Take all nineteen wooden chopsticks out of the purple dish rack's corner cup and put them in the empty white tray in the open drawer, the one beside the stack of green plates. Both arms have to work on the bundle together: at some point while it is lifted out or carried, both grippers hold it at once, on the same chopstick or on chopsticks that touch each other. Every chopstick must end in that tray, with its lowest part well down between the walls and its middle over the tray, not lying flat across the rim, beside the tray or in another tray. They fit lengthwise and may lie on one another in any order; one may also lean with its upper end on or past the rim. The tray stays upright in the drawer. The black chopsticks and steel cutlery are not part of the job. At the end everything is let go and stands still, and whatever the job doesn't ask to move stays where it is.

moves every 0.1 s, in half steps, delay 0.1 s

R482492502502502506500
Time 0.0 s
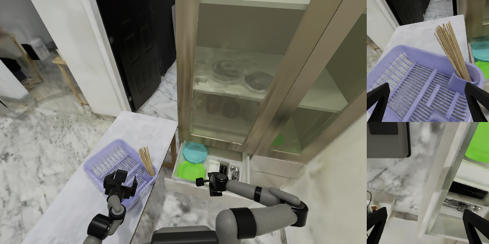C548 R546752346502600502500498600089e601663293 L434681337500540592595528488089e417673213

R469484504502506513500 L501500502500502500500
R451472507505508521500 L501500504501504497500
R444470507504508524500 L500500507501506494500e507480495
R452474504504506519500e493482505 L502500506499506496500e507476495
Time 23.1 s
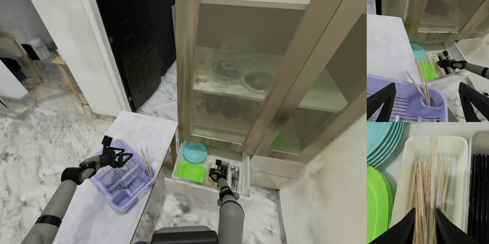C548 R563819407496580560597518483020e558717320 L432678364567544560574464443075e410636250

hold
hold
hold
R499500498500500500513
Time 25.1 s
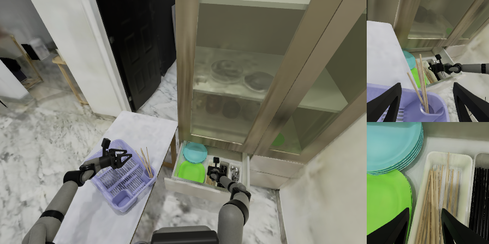C548 R558805405497577564599512491038e571705318 L431684367577530556563457435059e408637256

R487428502513486484500 L499540513505510479495
R481428501513488491500 L501542512504510481490
R476428497511486495500 L501538512504510481490
R478428493511488495500 L499538513505510479495
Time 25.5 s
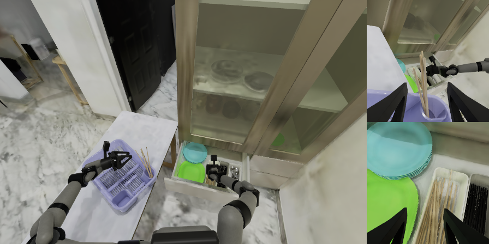C548 R553792404496572569600504501042e577696317 L431691369585516550551451429044e406640265

R489448502508494497500 L503526508503506486500
R480442509510492500500 L515520511499504491492
R462436502511488505500 L526510516502504492492
R456434489509486506500 L533510523504504492495
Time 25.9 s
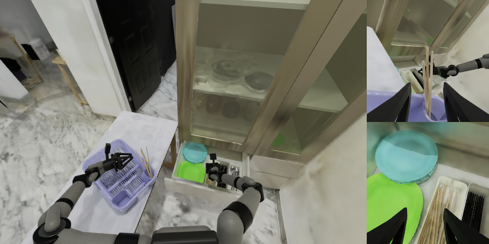C548 R549781403491568572600504508042e579686318 L432696371588508547544448427035e405644272

R485458493506494501500 L521512512
R487454495506494501500 L517508510
R470446489508490504500 L521500512
R459432490511486505500 L526500516
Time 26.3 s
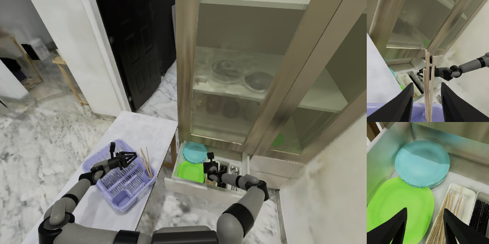C548 R543772400484565574599506516042e580678317 L436698374589506546541448426032e405645276

R479456495507492503500e497462499 L522498511
R483456492507492503500e494460499 L513496505502502499481
R470446492508488504500 L506496501503500501481
R451428492510486508500 L503496498504500502490
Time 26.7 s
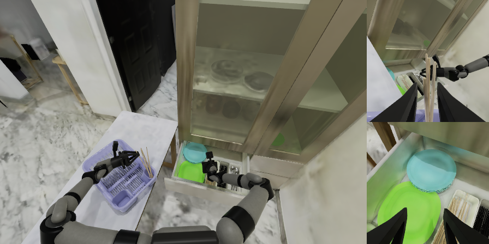C548 R538763398478562576597507522042e581671316 L440698375589505545541448425017e405645277

R471452496508490504500 L503498498
R476458490507490503500 L503498498503500505494
R474452484507488503500e498460489 L507498495505498507494
R458434485509486506500e495452489 L507496493506498505500
